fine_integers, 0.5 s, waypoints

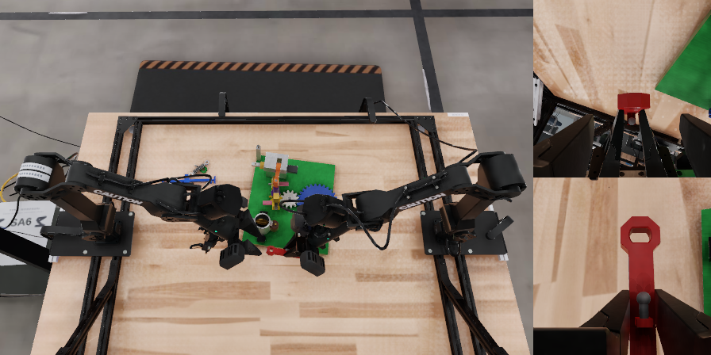R -71 -26 100, -25 70 -67, 94 -1 -35, 13. L -59 52 130, -25 -71 -66, 94 -1 -34, 46. Camera -306 25 1042, 42 0 -91, 0 -100 -1
-7065,-2584,10019,-17749,-15219,-3692,1342,-5931,5250,13041,17233,19696,-10913,4620

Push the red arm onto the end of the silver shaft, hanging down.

-7061,-2567,10039,-17742,-15211,-3707,0,-6416,3265,11630,17150,19698,-11079,3328
